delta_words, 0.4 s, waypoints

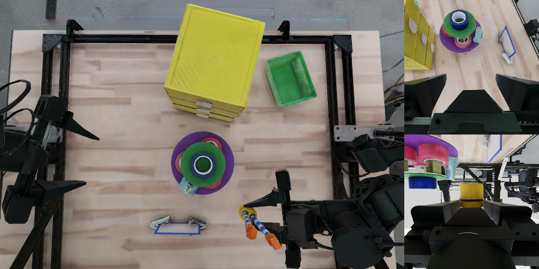R 112 486 -136, -94 34 -9, 9 -1 -100, 35. L -202 399 -15, 59 79 -16, -25 -1 -97, 78. Camera 699, 2 100 8, 100 -2 0

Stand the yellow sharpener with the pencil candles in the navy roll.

R left 36 up 27 away 42 tipaway 1 close 13 L right 0 tipaway 0 open 1
